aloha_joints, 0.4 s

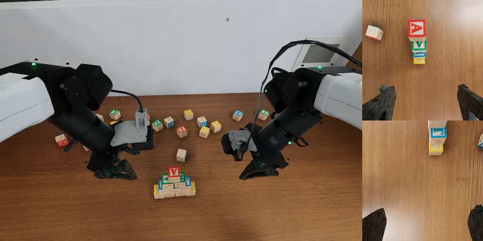R joints 2 84 68 -73 -29 -88, 242 -156 173, -1 48 -88, 100 1 -1, 65. L joints -16 84 73 -71 27 72, 246 96 191, -1 -47 -88, -100 -1 2, 65. Camera -6 4 569, 71 -5 -70, -6 -100 1
[-0.287, 1.463, 1.277, -1.239, 0.478, 1.249, 0.65, 0.043, 1.469, 1.179, -1.280, -0.500, -1.538, 0.64]

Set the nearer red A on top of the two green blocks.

done
